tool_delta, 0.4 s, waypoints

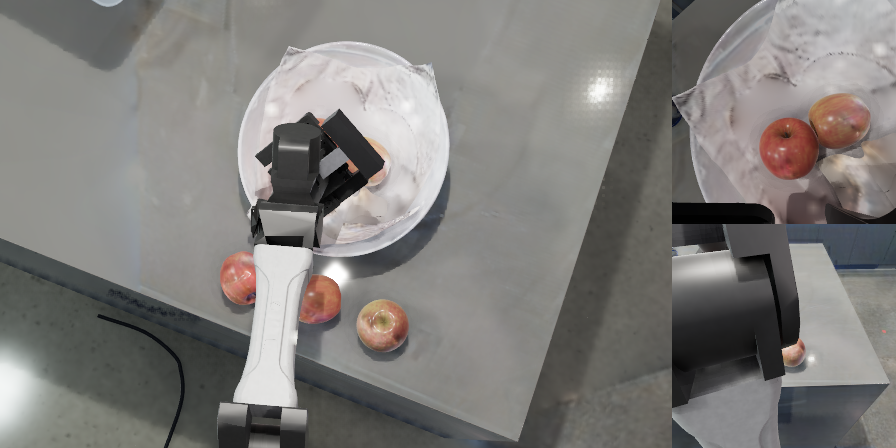R -53 1147 368, 18 75 64, 65 39 -65, 73. Camera 1301, 0 97 24, 100 0 0

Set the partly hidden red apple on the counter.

R497508525497499500501
